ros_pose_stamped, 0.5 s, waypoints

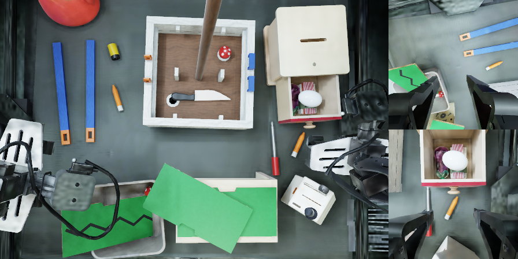R -5 -279 134, 30 1 -95, 4 -100 0, 57. L -50 243 208, 0 0 -100, 98 -17 0, 42. Camera -2 3 701, 3 -3 -100, 0 -100 3
right_pose: {position: {x: -0.0054, y: -0.2786, z: 0.1345}, orientation: {x: -0.988, y: -0.020, z: -0.154, w: 0.001}}
right_gripper: {position: 0.0566}
left_pose: {position: {x: -0.0502, y: 0.2434, z: 0.2077}, orientation: {x: -0.766, y: -0.643, z: 0.000, w: 0.003}}
left_gripper: {position: 0.0418}

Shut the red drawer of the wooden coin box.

right_pose: {position: {x: -0.0055, y: -0.2786, z: 0.1116}, orientation: {x: -0.987, y: -0.023, z: -0.158, w: -0.002}}
right_gripper: {position: 0.0049}
left_pose: {position: {x: -0.0503, y: 0.2433, z: 0.2077}, orientation: {x: -0.766, y: -0.642, z: 0.000, w: 0.003}}
left_gripper: {position: 0.0423}
